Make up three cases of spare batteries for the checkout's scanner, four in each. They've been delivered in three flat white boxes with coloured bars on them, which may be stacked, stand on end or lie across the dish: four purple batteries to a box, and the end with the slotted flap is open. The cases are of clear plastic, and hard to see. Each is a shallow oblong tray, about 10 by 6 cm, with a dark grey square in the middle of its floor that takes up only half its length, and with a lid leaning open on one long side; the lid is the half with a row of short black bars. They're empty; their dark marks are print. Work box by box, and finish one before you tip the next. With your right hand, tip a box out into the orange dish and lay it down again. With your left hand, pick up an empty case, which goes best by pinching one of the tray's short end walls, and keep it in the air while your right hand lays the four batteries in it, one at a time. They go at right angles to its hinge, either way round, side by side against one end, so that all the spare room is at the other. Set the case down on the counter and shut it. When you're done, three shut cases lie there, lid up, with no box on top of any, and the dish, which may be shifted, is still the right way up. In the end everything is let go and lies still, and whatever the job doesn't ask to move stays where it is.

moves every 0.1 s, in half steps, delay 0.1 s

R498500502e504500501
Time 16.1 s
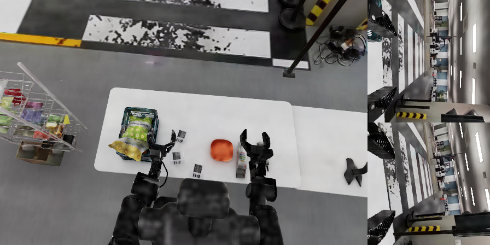C568 R597792364508512599598516490097e580778215 L475789365515502599599500485097e440776219

R489500508499498504500e517498503
R478502514497496507500e536496508
R467506518494492509500e555492512
R454516516488490510500e570488518
R447530512481490509500e581482522
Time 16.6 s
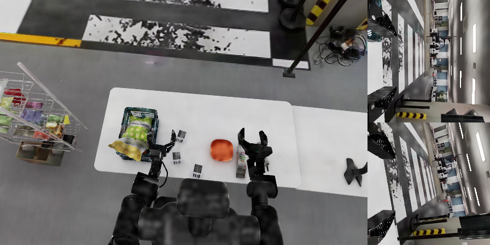C568 R592794366504518598597523492097e590776217 L475789365515502599599500485097e440776219

R441544500475488509500e588474525
R443564486469486506500e592466528
R450580468462488501500e593458530
R464594448457490496500e591450530
R481602426454490492500e587442531
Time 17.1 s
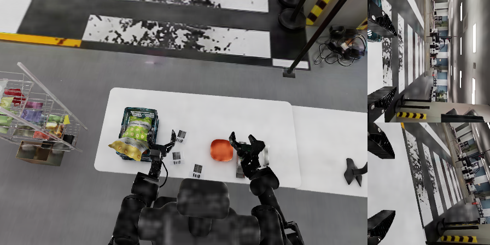C568 R581813360495547588596526492097e611767224 L475789365515502599599500485097e440776219

R502604408451492487500e580438528
R524598398450494483500e572436528
R538584396454496482500e561438525
R549568400458498481500e551442521
R547550410464498482500e540452517
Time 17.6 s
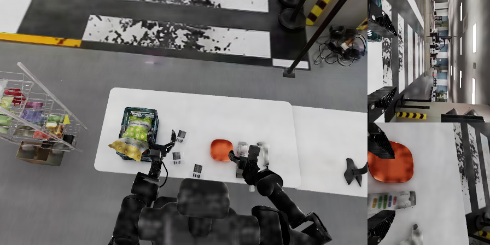C568 R587836334501580560599509486097e628753229 L475789365515502599599500485097e440776219

R541532434475500484500e529462513
R525518459486500490500e516476507
R509506484495498497500e507490503
hold
hold
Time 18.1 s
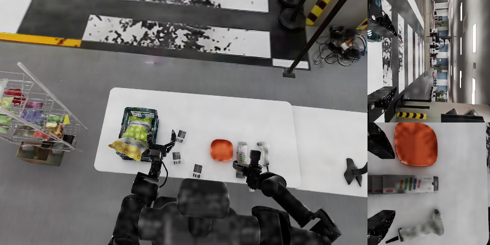C568 R593841325507586550599500486097e632747232 L475789365515502599599500485097e440776219

hold
hold
R501520506500500500488
R502540514500498500488
R501554516498498500479
R501556516498498500484
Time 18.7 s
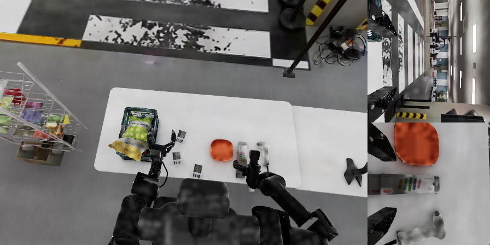C568 R593847327506586550599500488084e630750232 L475789365515502599599500485097e440776219

R500546510500500500490
R500538502
R498520500500500502470
R498506502500500502470
R501500504500500500476
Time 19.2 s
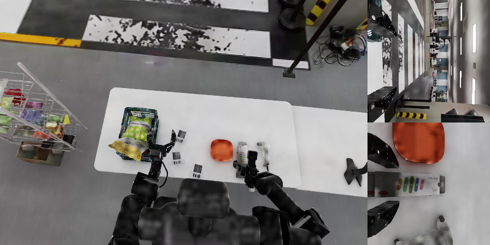C568 R593855328505587550599500489054e627755234 L475789365515502599599500485097e440776219

R503500504500500500491
R500500502500502500491
R500500500500502500491
hold
hold
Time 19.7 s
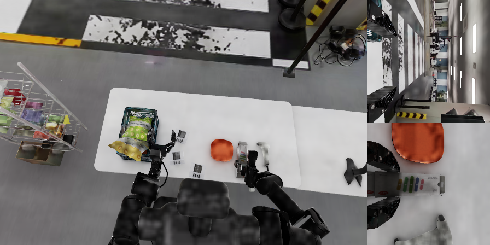C568 R593855328506587550599500488053e627755234 L475789365515502599599500485097e440776219

R494478499
R489456498
R450446485502504500490
R411450469502510500490
R372474456501510504490
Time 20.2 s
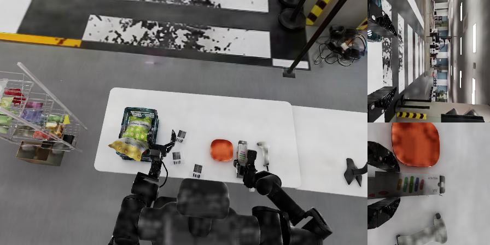C568 R585845325510586550599499483053e625756232 L475789365515502599599500485097e440776219

R368492455501510504490
R372510454501512504490
R374520456500512502490
R406526462498508502490
R432530472499504504490
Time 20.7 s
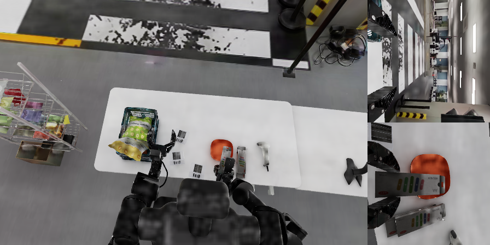C568 R556847316513586550597500474053e610769228 L475789365515502599599500485097e440776219

R476518488
R488508490
hold
hold
R502502500492500501490 L500500500500500500460
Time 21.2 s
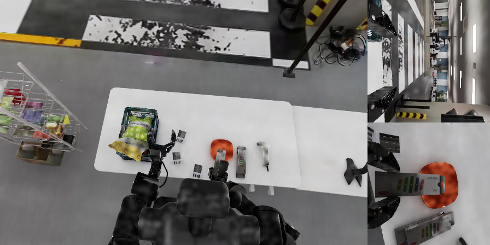C568 R553849314513586550596501473053e605772228 L475789365515502599599500485097e439776220

R502504500484500503490 L500500500500500500460
R506500511479502506490 L500500500500500500460e462496515
R507500515473502507490 L500500500500500500460e453494519
R508490521477500506490 L506498501500502502460
R508482523481500506490 L502502500500500500469
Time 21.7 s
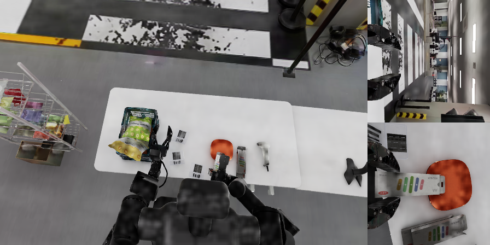C568 R553851313508595530596500473053e605773235 L475789365515502599599500485037e435775221

R507480519481500506490 L498502500500500500483
R507478519481500506490 L498500500500500500494e462494515
R507480519485502505490 L498500500e462494517
R505484517486502502490
R502490512492500501490
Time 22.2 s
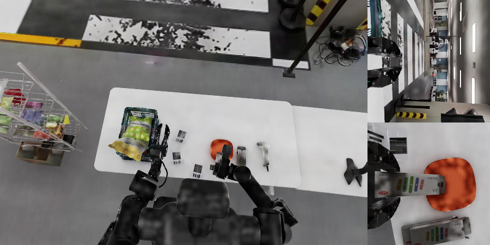C568 R554847315504599512596500472053e604773244 L475789365515502599599501485020e432775223

R502494510e509494517
Re512494508
hold
hold
hold
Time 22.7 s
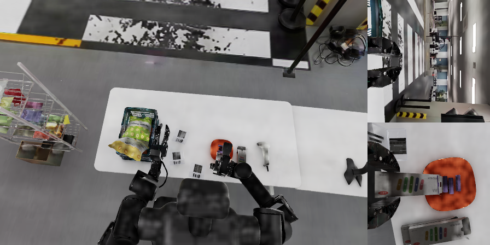C568 R554846316503599512596500472053e605772247 L475789365515502599599500485020e431775223

R500478500504500499490
R500458500508500499490
R521448525512500498490
R541446549515498495490e547466526
R565458580517498495490e556456543 Le487496506
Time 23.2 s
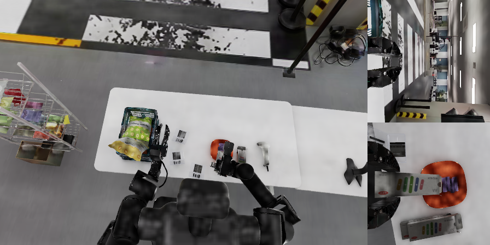C568 R557837321505598519596501473053e609770248 L475789365515502599599500485020e430775223

R572472593517496495490 Le485496507
R578488594515496493490
R578494596515496493490
R581498597515498495490
R581498597517498495490
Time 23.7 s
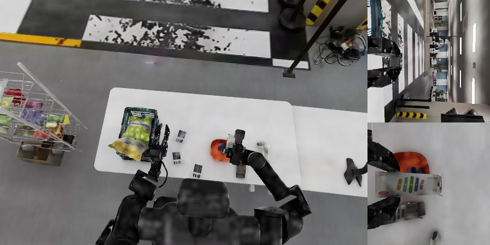C568 R574833344506594533597502478053e617762257 L475789365515502599599500485020e429774224

R580508593515498493490
R577520590515498493490
R567550577513498496490
R556574565510498498490
R544590551506500497490
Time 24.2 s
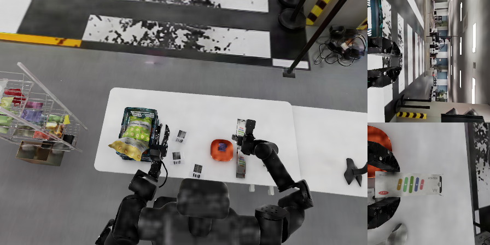C568 R592842366508588547598501481053e616759265 L475789365515502599599500485020e429774224

R541592545506500497490
R520584523
R513576506
R502554500
R500536498
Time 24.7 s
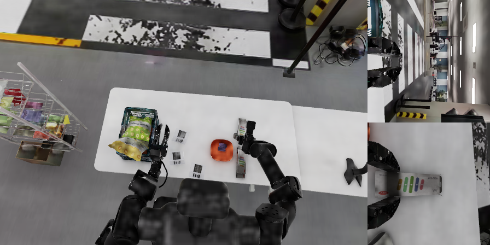C568 R597861372509587549598501481053e609762271 L475789365515502599599500485020e429774224

R502516500500500498516
R500506500500500498515
R500502500502500500513
R500502500502500500505
R499504496
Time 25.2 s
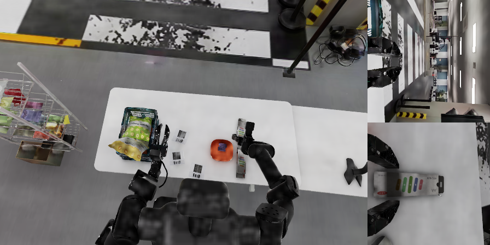C568 R597863373509586550598500481068e607762271 L475789365515502599599500485020e429774224

R502502498
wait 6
L506498501500500498500e500502502
L523494504499502492500e502504512
L546490508497504484500e503508526
L569486512496506476500e501512540
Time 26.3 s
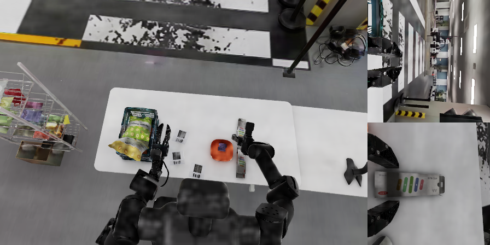C568 R597863372509586549598500481068e607763271 L479788365516502599599494484020e429775228

L594486512493510473500e501514553
L613488506489514472500e503514562
L628492499484516470500e503512571
L638502487481518473500e502508579
L646512474475522476500e501504585
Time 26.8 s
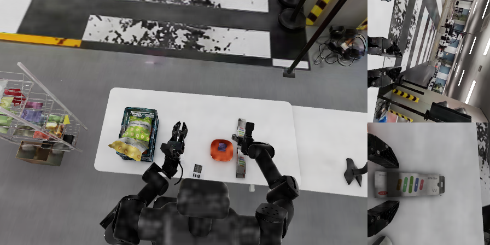C568 R597863372509586549598500481068e607763271 L506787366527510596591466478020e429777243

L647528457471526483500e500498587
L638544441466526492500e498492592
L619566426464526502500e496484592
L596582414463526511500e496478590
L567600407461524521500e493474587
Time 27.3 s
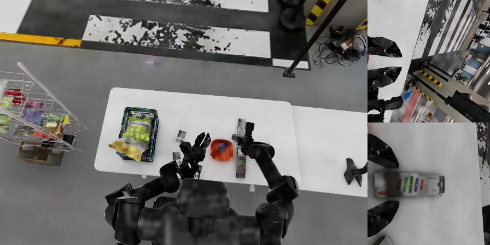C568 R597863372509586549598500481068e607763271 L537803350546538580584452475020e428775264

L532610405463522529500e493468583
L497614407466520537500e490464577
L462616415469516540500e490462569
L436610426471512544500e489460561
L414600438476508545500e490460555
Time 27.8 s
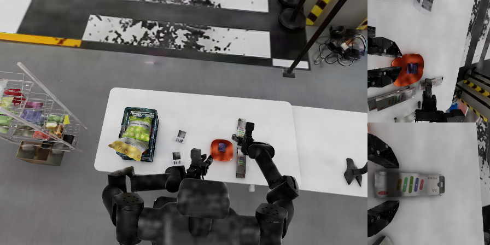C568 R597863372509586549598500481068e607763271 L533833327536575555593472477020e426767282

L406580450479506542500e488462547
L404566462484504537500e489466539
L416548474489502530500e491472528
L434532481492500524500e493480519
L462516491494500513500e496488513
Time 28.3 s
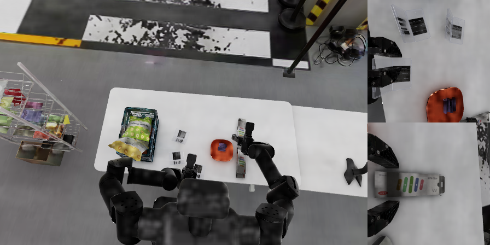C568 R597863372509586549598500481068e607763271 L511848317511590542597498477020e424759291

L486506499e499494506
hold
hold
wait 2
R500482500 L508512509506500499500
R500462500 L516524520512500498500
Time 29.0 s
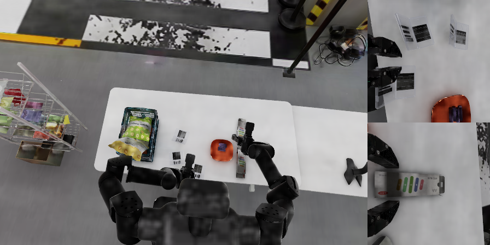C568 R597862372510587549598500481068e607762271 L509850318510590543597500477020e425759292

R471460477489502504500 L520538523514500498500
R443468453477504506500 L521544525515500495500
R416482442471504509500 L513540516510498498500
R409492437470504512500 L505534503
R407496433468504512500 L504526501
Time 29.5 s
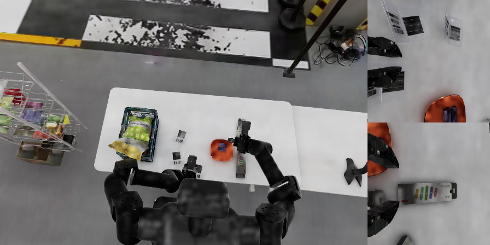C568 R584856359507595530597500477068e607763271 L513859323511585551597500478020e430763290

R411498433467504510500 L500524500
R413498434469506510495 L502514498502500500480
R416498440471506509495 L501504496502500498480
R437500452477504508495 L503500495500500498486
R454502468483502505500
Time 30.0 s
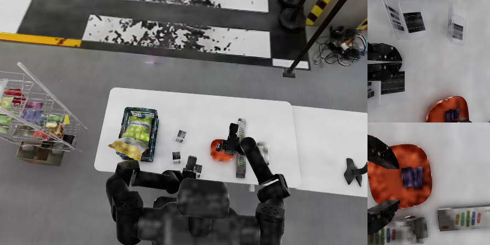C568 R564856343501600504596500473063e598766274 L513861324512585552598500478002e431764289

R479500485492502501500 L502480498
R490498500 L502460500
R496498503 L500448543504510511498
L495448582508520523498
L495448609512522524498
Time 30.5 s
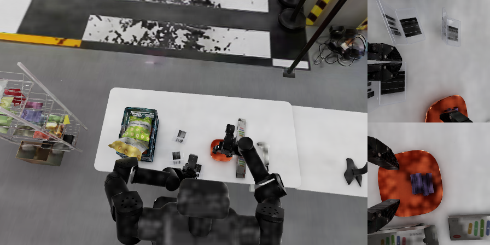C568 R561856341501600500596499472062e595767275 L512854329508585552595509471002e431760294

L491456609513520526498
L493468585510516521498
Re509492504 L495476562509512515498
Re509492504 L497490527503506508498
R506498501 L501496508
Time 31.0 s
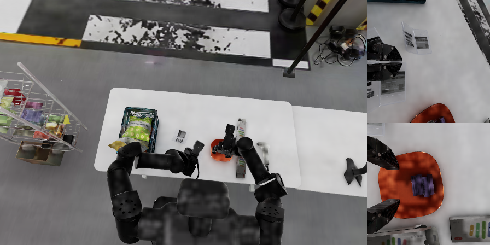C568 R561856341500600500596500472062e596767275 L510847347501582557588526461002e435752304

hold
hold
hold
hold
hold
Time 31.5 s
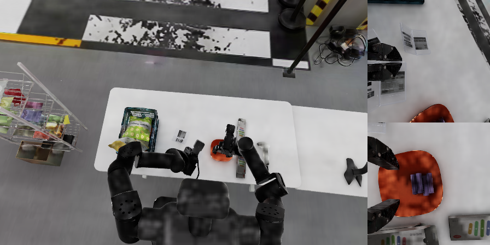C568 R561856341500600500596500472062e596766275 L510847347501582557588526461002e436752304

hold
R502502514504496499500
R507504525508492499500
R514516530508488497500
R516526532508488497500
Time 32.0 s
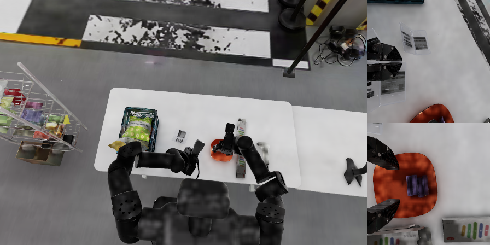C568 R562857345501600505597501477062e596765277 L510847347501582557588526460002e436752304

R509530519506494497500
R501528504
R497528496
R497524496
R498512498498500500482
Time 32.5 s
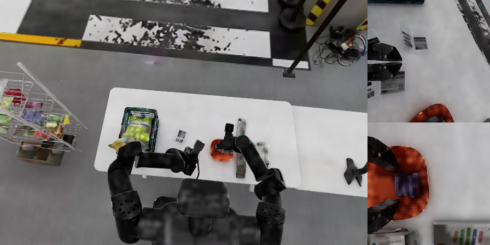C568 R563864348502600507598500480062e595764280 L510847347501582557588526460002e436752304

R500504498498500500482
R498500500500500500486
R498502498500500500495
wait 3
R500478498500500500506
R500454498
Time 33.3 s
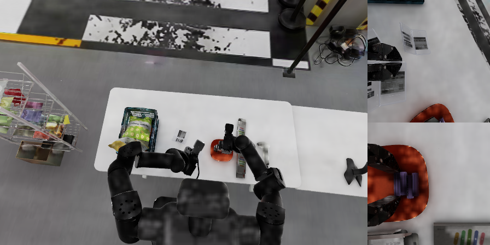C568 R563863347502600506598499479048e595764279 L510847347501582557588526460002e436752304

R492446499497516509500
R484452493495532515500
R477472484490552522500
R472488479485564529500
R464494472484574533500
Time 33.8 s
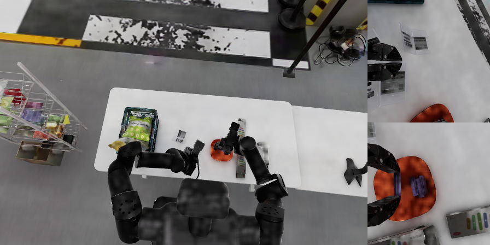C568 R558853345488599501584511448048e596768271 L510847347501582557588526460002e436752304

R461492473482578536500
R456494469482580538500e490534423
R458492471482580536500e489530419
R464494468482578534500
R458492471482580536500
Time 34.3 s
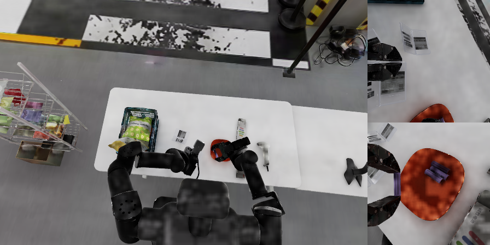C568 R548851339459591506523516404048e591777253 L510847347501582557588526460002e436752304

R460490471484576535500
R465490474486570533500e470512424
R472492479487558527500e487504441
R478496480489542518500
R463498497494524513500
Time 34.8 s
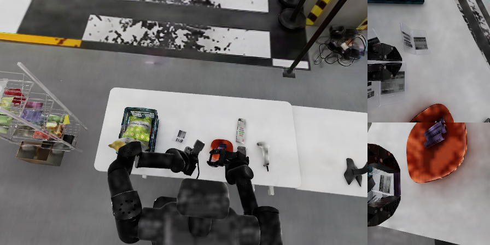C568 R540849333444580523464502407048e583781237 L510847347501582557588526460002e436752304

R455502512497510507500
R472500513e509500517
R487496508e522498510
R504500501
R501496504
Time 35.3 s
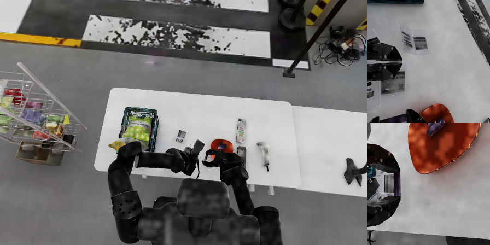C568 R534850334443579525460499409048e580781236 L510847347501582557588526460002e436752304

R501496504
R501496504
hold
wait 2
R487498506
R472496513
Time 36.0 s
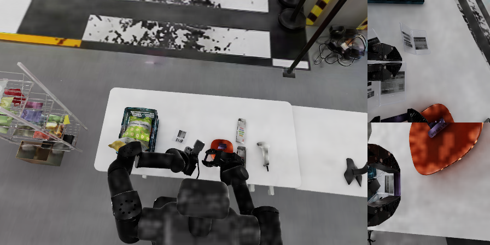C568 R534849335443579525460500408048e580781238 L510847347501582557588526460002e436752304

R458496518500502500500
R455498520e506498531
R470510512e521496529
R493520505
R500518498
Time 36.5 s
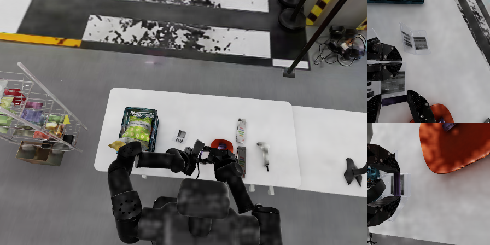C568 R526850339444579526459500409048e580781242 L510847347501582557588526460002e436752304

R500506498
hold
hold
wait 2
R498500500500502500514
R498502500500502500508
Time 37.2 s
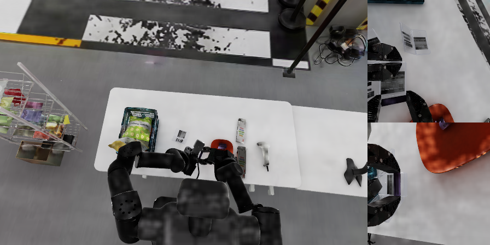C568 R526851339444579526459500409050e581781242 L510847347501582557588526460002e436752304

R500502498498500500505
R502502500
hold
hold
R515488493
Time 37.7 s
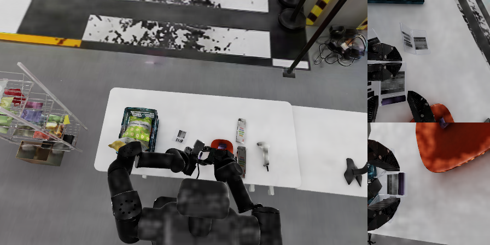C568 R526851339444579525459499409056e582781242 L510847347501582557588526460002e436752304

R530476486
R557488480504494497500
R575506474505488493500e572482483
R567514488507470482500e577478519
R544510508512450476500
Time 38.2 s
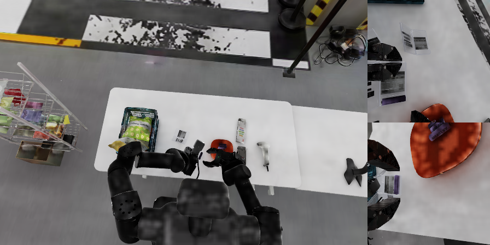C568 R539850334445581521469504405056e591778242 L510847347501582557588526460002e436752304

R533506527515436471500
R544510529516432467500
R544508531518428464500
R546508530518428464500
R546508530518428464500
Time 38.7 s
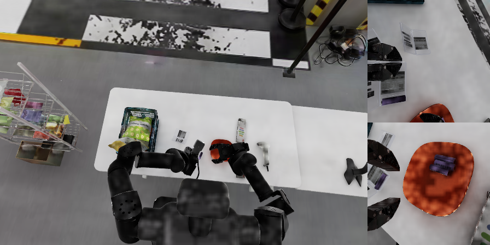C568 R547852340462592505533519407056e602770259 L510847347501582557588526460002e436752304

R548510530518428462500
R546508530518428464504
R544506533518428464500
R544506529516434467500
R537504526513442471500
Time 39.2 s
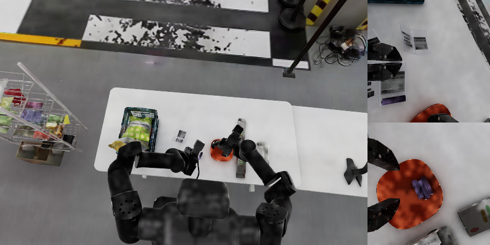C568 R558854347490599506586512450060e604762275 L510847347501582557588526460002e436752304

R528504519510454478500
R522502518509462480500
R514502512506474487500
R507500507504482491500
R507500503501492496500
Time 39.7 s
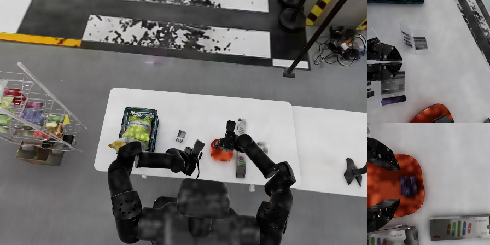C568 R563855351502599512598501478060e604757282 L510847347501582557588526460002e436752304

hold
hold
hold
hold
R500516500
R500530500
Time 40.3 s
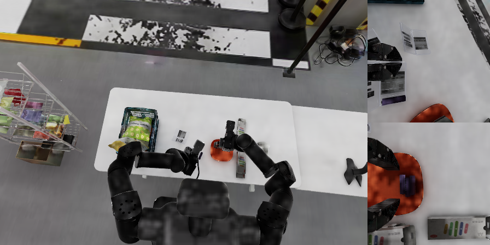C568 R564856351502599512598501479060e603757283 L510847347501582557588526460002e436752304

R500534498
R500532498500502498500
R502528500
R500526498
R502516498500500500484
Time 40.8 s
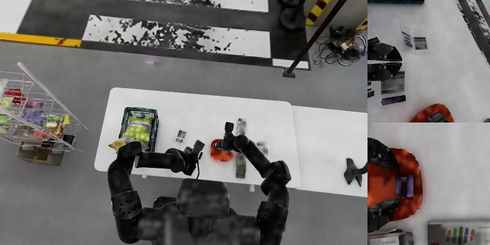C568 R564863351502599512598500479060e600758284 L510847347501582557588526460002e436752304

R500506498500500500484
R502502500500502500488
R502502500500502500495
hold
hold
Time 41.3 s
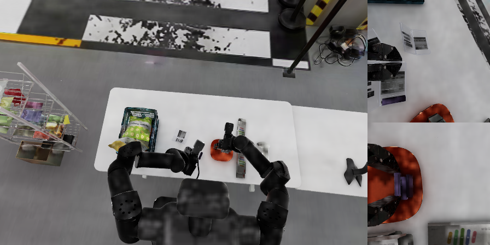C568 R563864351502599512598501479049e600758283 L510847347501582557588526460002e436752304

R502480498500500500506
R502456498
R489446498497514507500
R477448494495530515500
R463468486490548524500
R456486482487560529500
